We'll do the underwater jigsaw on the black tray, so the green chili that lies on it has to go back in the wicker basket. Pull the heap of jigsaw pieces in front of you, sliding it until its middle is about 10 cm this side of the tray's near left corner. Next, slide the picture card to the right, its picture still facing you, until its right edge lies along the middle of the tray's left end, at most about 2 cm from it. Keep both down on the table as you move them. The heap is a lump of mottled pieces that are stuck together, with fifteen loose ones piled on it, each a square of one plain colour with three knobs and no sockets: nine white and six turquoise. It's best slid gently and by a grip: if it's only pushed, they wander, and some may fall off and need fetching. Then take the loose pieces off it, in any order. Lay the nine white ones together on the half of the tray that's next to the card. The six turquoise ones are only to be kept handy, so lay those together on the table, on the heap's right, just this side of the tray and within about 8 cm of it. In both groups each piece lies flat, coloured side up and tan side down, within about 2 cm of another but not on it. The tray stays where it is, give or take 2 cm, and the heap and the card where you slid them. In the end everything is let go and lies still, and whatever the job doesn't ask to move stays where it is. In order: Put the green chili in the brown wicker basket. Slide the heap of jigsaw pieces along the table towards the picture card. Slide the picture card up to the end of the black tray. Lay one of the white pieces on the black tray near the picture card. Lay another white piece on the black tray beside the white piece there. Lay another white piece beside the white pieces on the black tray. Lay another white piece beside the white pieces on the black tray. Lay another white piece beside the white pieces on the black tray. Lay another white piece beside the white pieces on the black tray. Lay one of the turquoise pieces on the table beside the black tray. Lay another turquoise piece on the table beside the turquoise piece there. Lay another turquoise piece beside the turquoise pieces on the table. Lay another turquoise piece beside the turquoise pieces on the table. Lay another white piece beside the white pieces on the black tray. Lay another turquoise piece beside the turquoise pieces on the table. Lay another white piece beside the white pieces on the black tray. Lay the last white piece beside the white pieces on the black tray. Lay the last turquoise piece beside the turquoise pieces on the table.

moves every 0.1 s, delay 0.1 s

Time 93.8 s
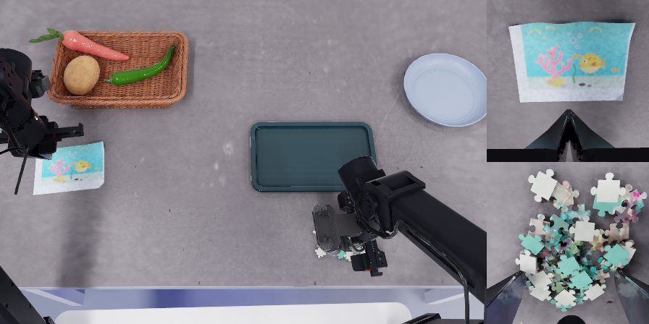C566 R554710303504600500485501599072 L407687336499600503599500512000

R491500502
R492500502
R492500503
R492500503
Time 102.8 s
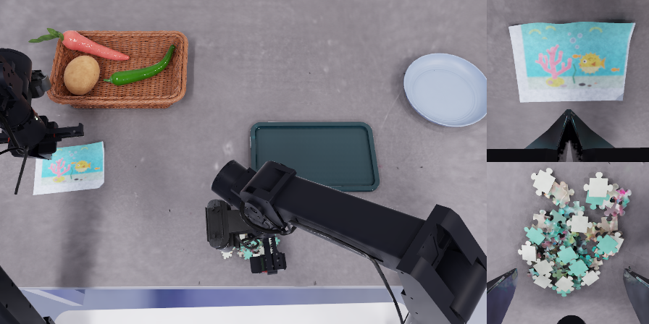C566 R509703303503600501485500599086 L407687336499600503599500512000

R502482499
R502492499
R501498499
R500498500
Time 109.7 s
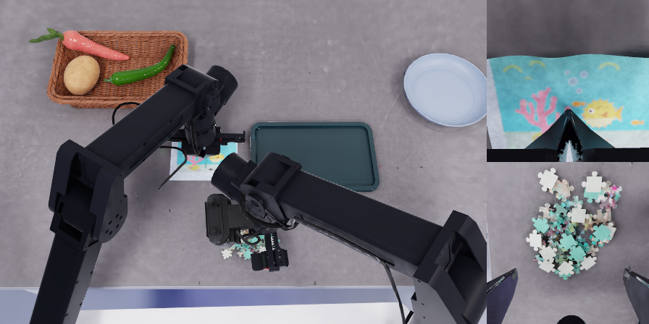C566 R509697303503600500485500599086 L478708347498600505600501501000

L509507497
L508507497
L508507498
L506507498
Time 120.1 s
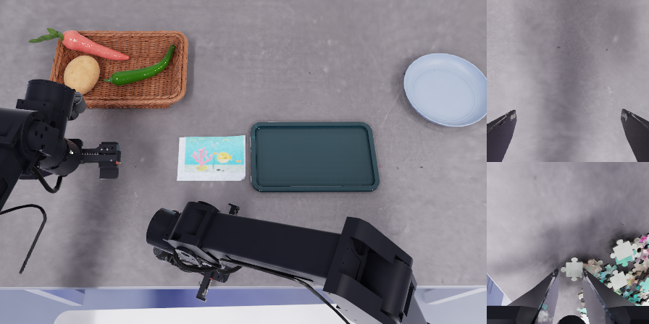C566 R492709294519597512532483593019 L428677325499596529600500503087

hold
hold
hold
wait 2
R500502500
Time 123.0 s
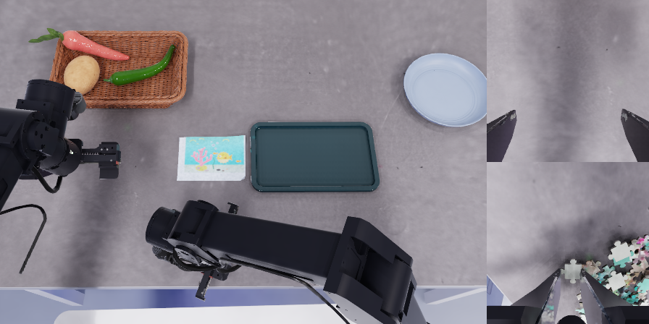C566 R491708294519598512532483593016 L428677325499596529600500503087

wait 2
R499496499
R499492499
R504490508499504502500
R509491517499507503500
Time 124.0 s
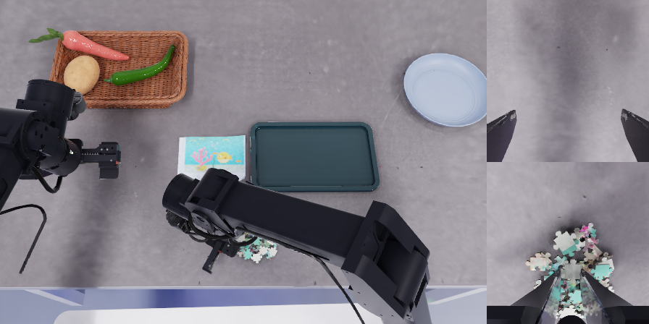C566 R497704305516598508546485588016 L428677325499596529600500503087

R515500533498512505500
R515501533498511505500
R516502533498511505500
R516504532498512505500
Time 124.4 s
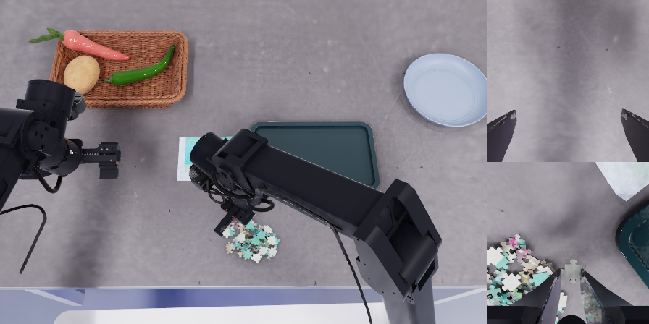C566 R504703319511599503562491578016 L428677325499596529600500503087

R514503531498511505500
R508503520498507503500
R506505515498505502500
R506507513498505502500
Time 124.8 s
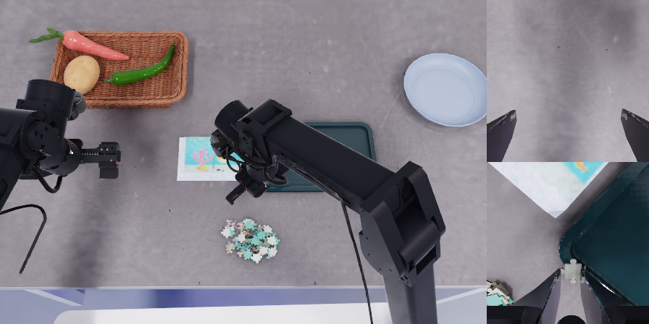C566 R509704329507600501571495570016 L428677325499596529600500503087

R507508514498506502500
R507507514499505502500
R504506510499504502500
R502505508499503502500
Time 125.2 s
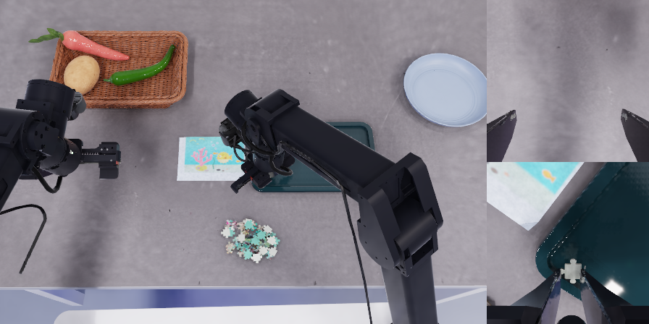C566 R511705333506600498575497566016 L428677325499596529600500503087

R501505508499503502500
R500504505
R500506504
R500508504500502501500
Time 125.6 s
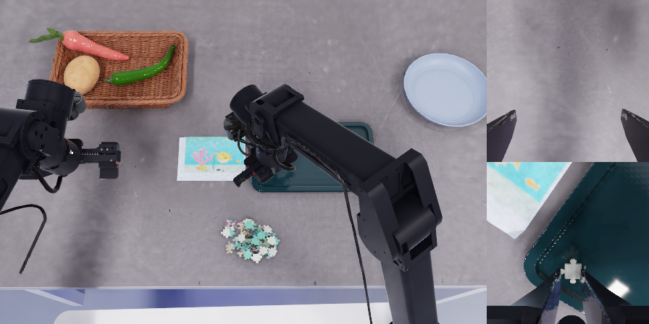C566 R512706336504600498577498564016 L428677325499596529600500503087

R501509505
R501507503500501501514
R500505501499501501506
R499504500
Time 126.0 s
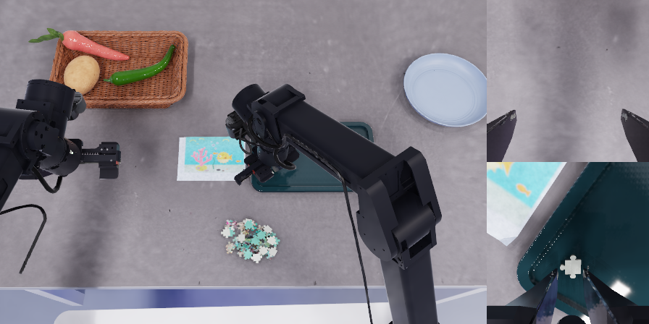C566 R513707337504600498578498563025 L428677325499596529600500503087

R499504500
R499504501
R499504501
R499502501
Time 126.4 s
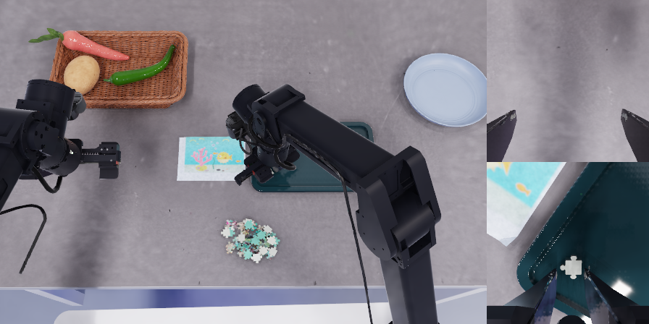C566 R513708337504600497578499563022 L428677325499596529600500503087

hold
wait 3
R500496500
R500492500
R495492491500504499500
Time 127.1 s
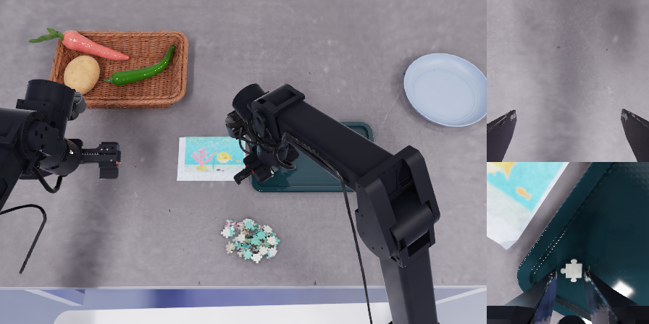C566 R512708337503600498578499563022 L428677325499596529600500503087

R489493483501508499500
R482494474502512498500
R479495470503515498500
R482496474503515498500
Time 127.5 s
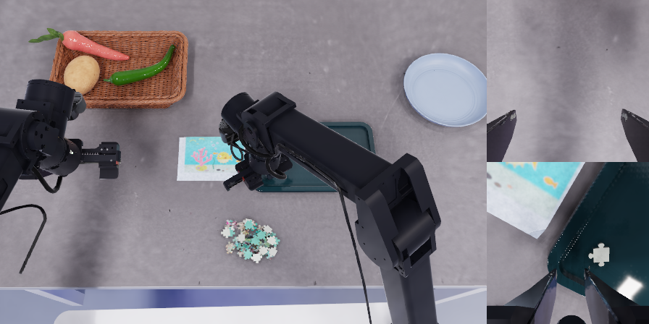C566 R506706329504600498585498552022 L428677325499596529600500503087

R482496475504516498500
R481496473504517498500
R483497475504515498500
R483497477503514498500
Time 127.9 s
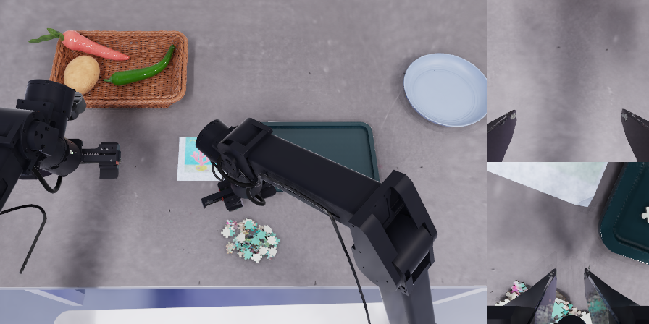C566 R498705317505600500593495536022 L428677325499596529600500503087

R486497480503513498500
R490497483503512497500
R493497486503510497500
R495498490503508498500
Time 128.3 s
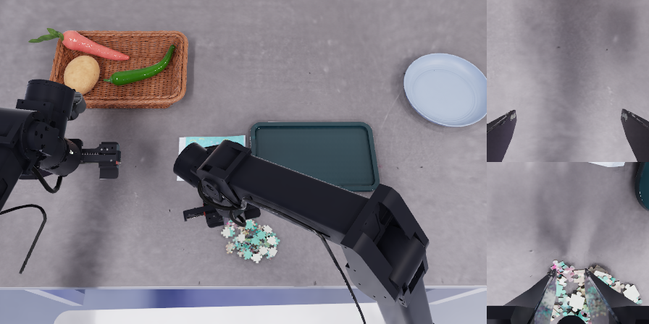C566 R493705310506600502597494523022 L428677325499596529600500503087

R497498492503506498500
R498498494502505498500
R498498494502504498500
R499499495502504498500
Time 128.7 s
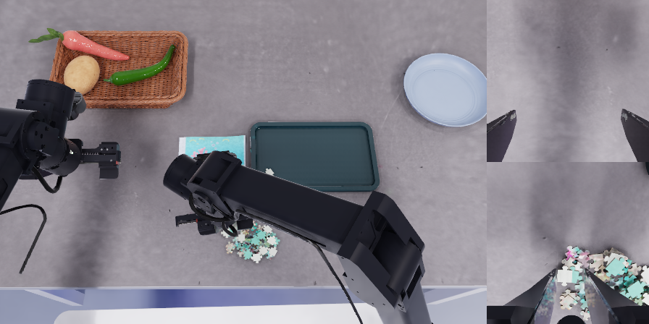C566 R490704307506600503599494516022 L428677325499596529600500503087

R499499495502504497500
R499499495502504497500
R501499497502502497500
R503500499502501497500
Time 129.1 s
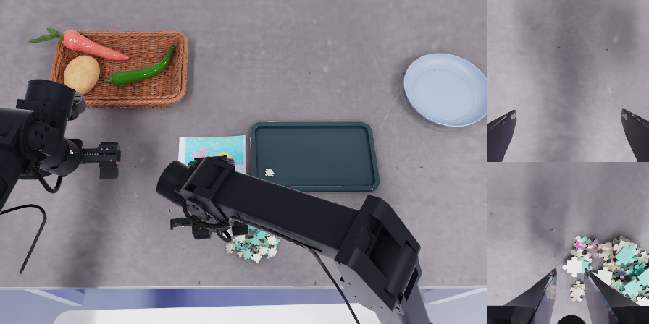C566 R489704305507600503599493512022 L428677325499596529600500503087

R504500501
R504499501
R504499501
R504499501
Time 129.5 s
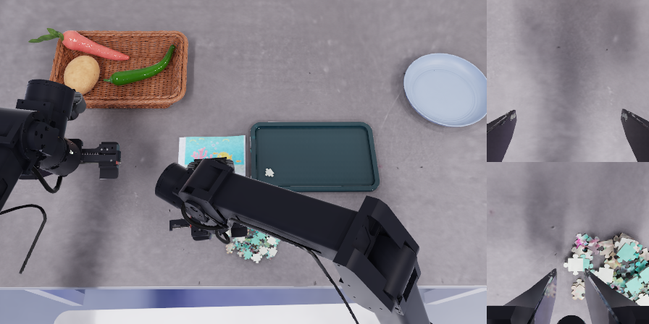C566 R489704305508600504599492511022 L428677325499596529600500503087

R503499501
hold
hold
hold
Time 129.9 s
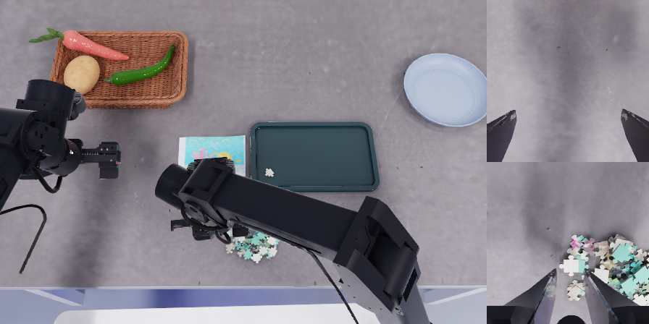C566 R489704305509599504599491511022 L428677325499596529600500503087

hold
R499504500
R499507500
R499509500500500501500
R499510500
R499507500
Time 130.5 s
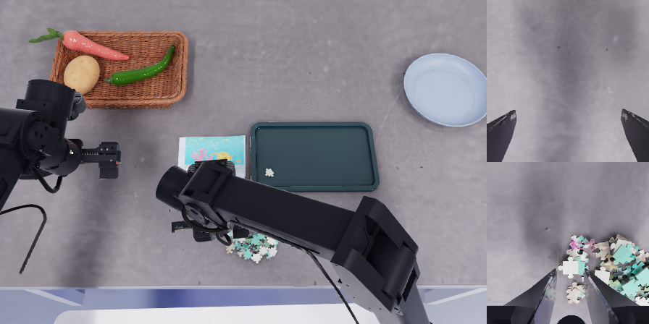C566 R490706305509599505599490511022 L428677325499596529600500503087

R499506501
R499507501
R499506500
R499505500
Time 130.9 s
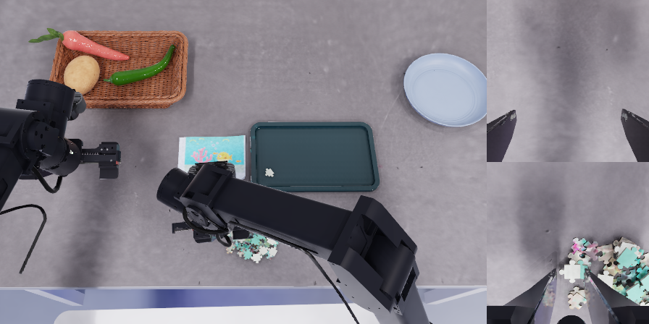C566 R490708305509599505599491511022 L428677325499596529600500503087

R500503500
R500503500
R500503500
R499502500
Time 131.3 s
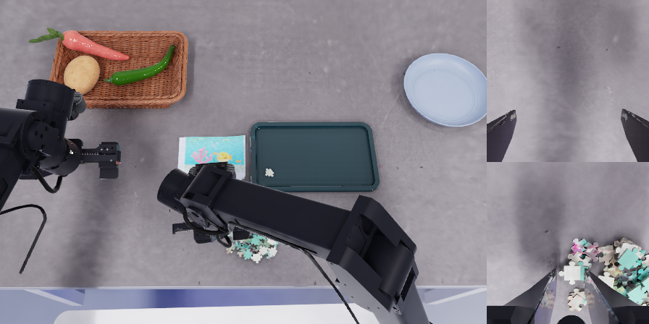C566 R490708305509599505599491511022 L428677325499596529600500503087

hold
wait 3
R500500500500499501495
R500500500500500500495
R500500500500500500495
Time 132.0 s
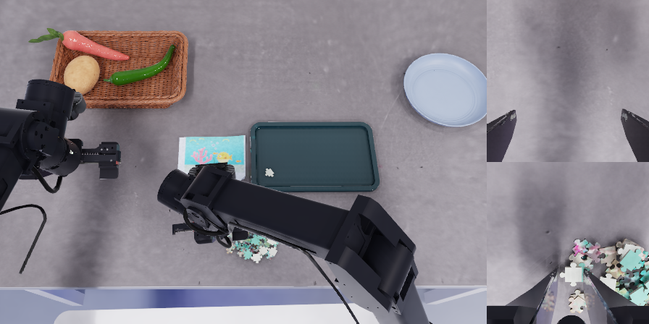C566 R490709305509600505599491512019 L428677325499596529600500503087

R499499500500500501495
R500500500500500500495
R499500500
hold
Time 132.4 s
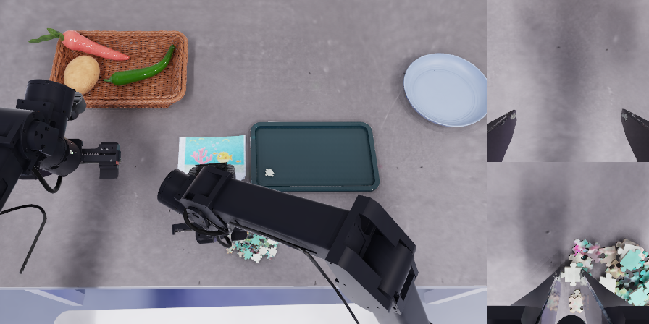C566 R489709305509600505599491512016 L428677325499596529600500503087

hold
R500497500500500500509
R500494500
R500495500
R501496500
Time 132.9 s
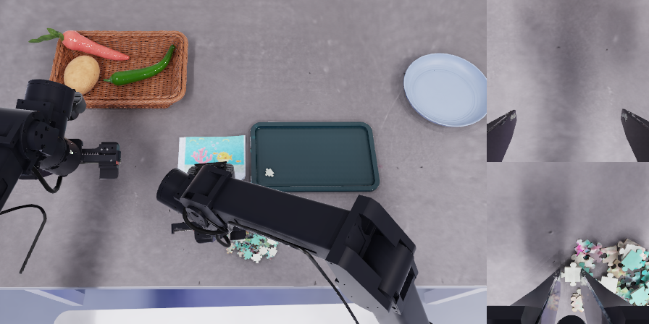C566 R489708305508600505599491512016 L428677325499596529600500503087

R501497500
R501497500
R500498500
hold
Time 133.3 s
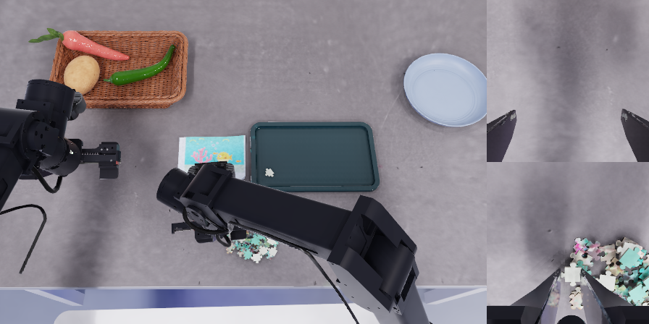C566 R489707305508600505599491512016 L428677325499596529600500503087

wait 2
R500496500
R499492500
R507491507500497500500
R514494514499494501500
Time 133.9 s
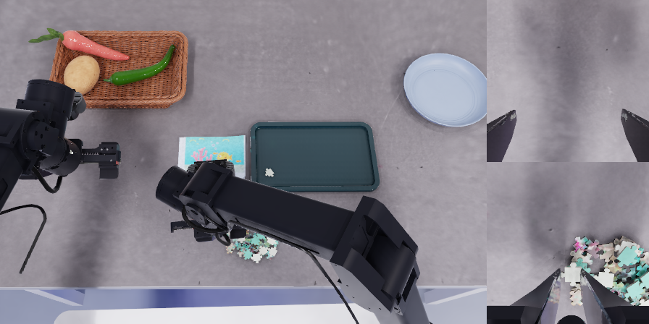C566 R489705305508600505599492513016 L428677325499596529600500503087

R523498522498491501500
R526500526497488501500
R523501524498488501500
R522501524498488502500
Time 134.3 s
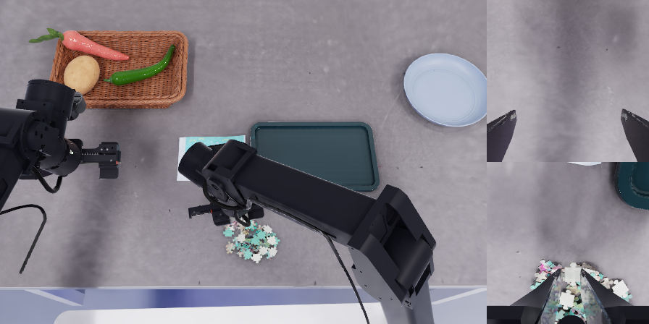C566 R498704314507600503597493522016 L428677325499596529600500503087

R524501525498487502500
R522501524498487502500
R523501525498487502500
R521502525498487502500
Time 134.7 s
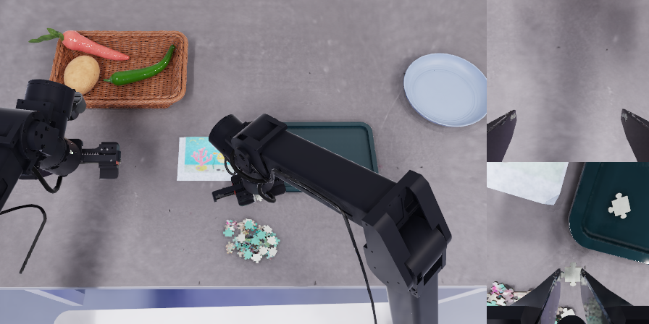C566 R507704323505600501593495535016 L428677325499596529600500503087

R520503523498488502500
R513504513498492501500
R509505510498493501500
R507507509498494501500
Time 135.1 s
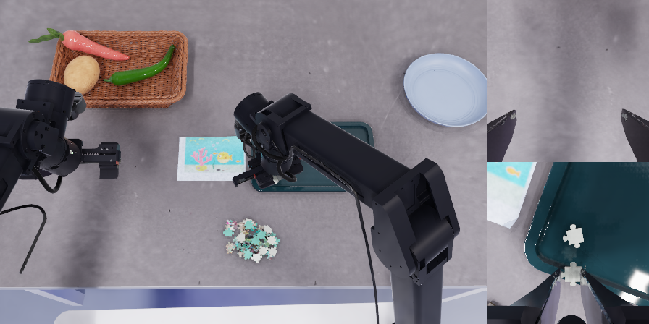C566 R514704332504600500589496546016 L428677325499596529600500503087

R508508510498494501500
R508507509498495501500
R506506507498496501500
R504505506499497501500
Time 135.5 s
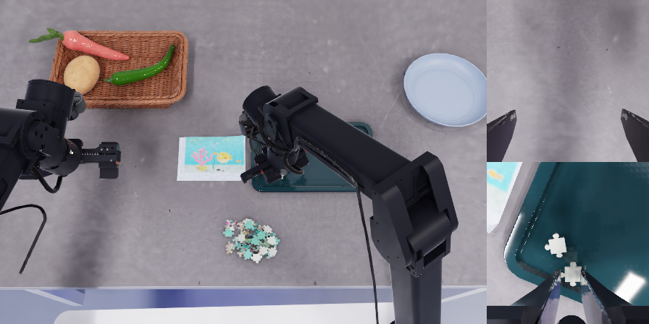C566 R518706336504600498586497552016 L428677325499596529600500503087

R503505505499497501500
R501504503
R500506502
R500508502499498502500
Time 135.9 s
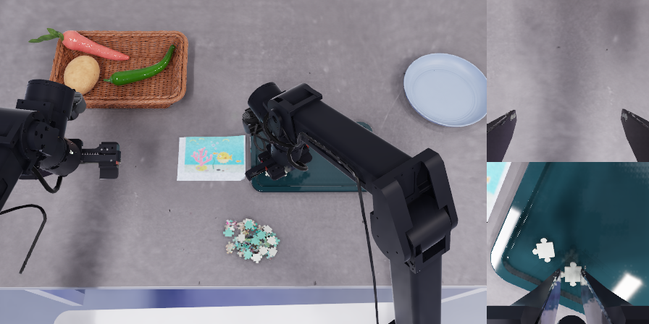C566 R519706337504600498584498554016 L428677325499596529600500503087

R500508503
R500507502499499501514
R498505500499500501505
R498504500
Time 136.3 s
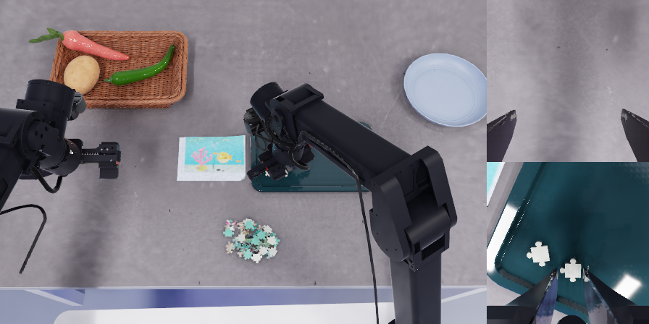C566 R520708338504600498584498555023 L428677325499596529600500503087

R498503500
R498503500
R498502500
R499502500
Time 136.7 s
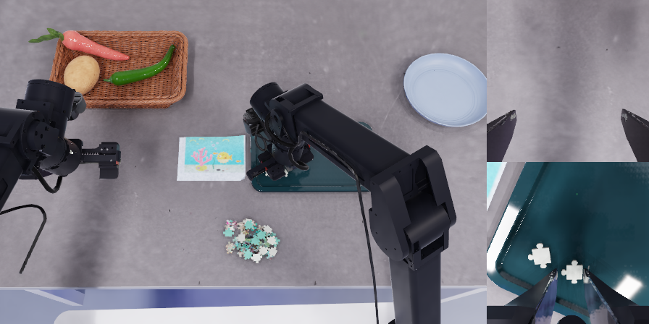C566 R519708338503600497584499555022 L428677325499596529600500503087

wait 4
R500496500
R500492500
R498491491500496500500
R497491481501493501500
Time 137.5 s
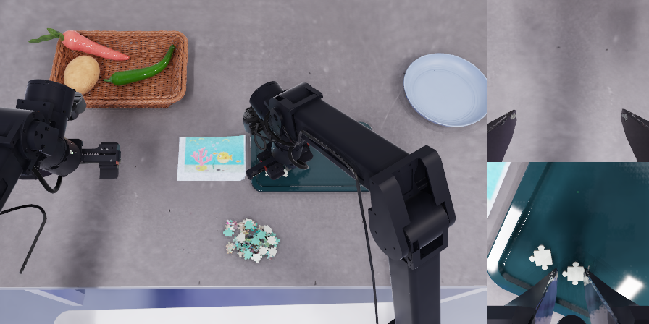C566 R519708338503600497584499555022 L428677325499596529600500503087

R494492471502489501500
R490494466503486502500
R491495472502488502500
R492496472502488502500
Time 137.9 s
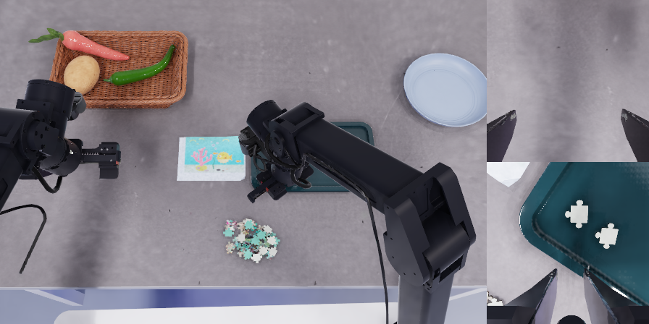C566 R518706326502600498576500565022 L428677325499596529600500503087

R492496468503487502500
R493496471503488502500
R492496476503489502500
R494497479503491501500
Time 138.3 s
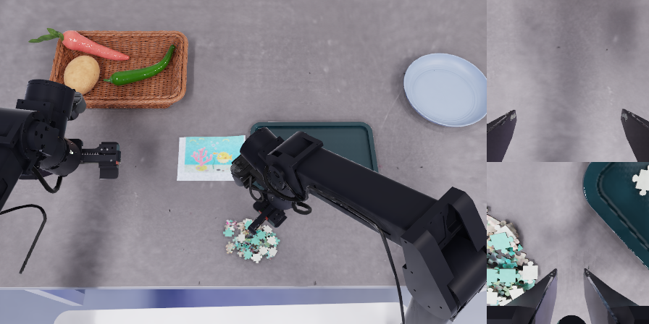C566 R516705314500600500564500577022 L428677325499596529600500503087

R494497480502491501500
R495497483502492501500
R497497487502494501500
R498497490502496501500
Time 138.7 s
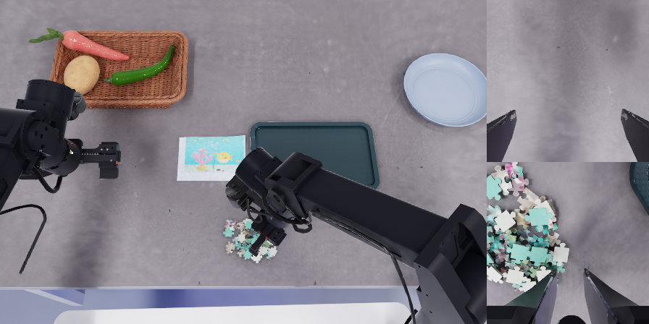C566 R515705307499600501557500582022 L428677325499596529600500503087

R498497493502496501500
R497497493502496501500
R498497493502497501500
R498498493501497500500
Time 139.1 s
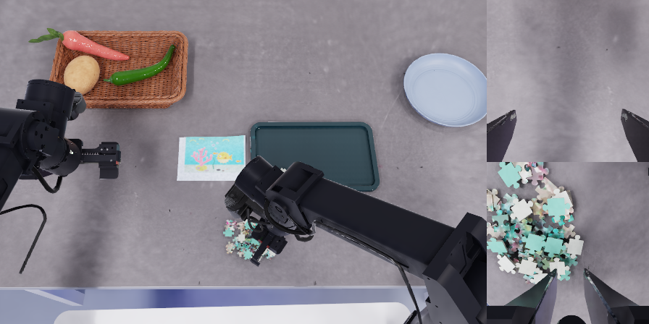C566 R514704303498600502553499585022 L428677325499596529600500503087

R498498494501497500500
R499498496
R500498499
R500497500
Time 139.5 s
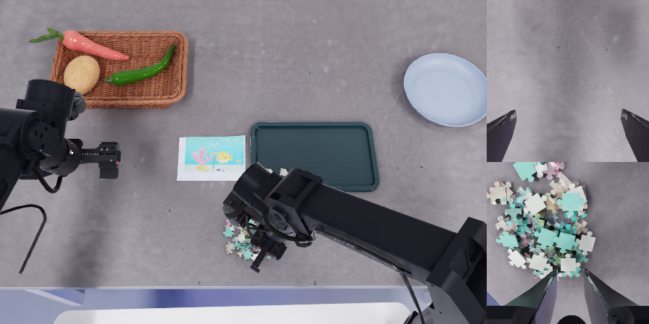C566 R514704301498600502551499586022 L428677325499596529600500503087

R500497500
R500498500
R500498500
hold
hold
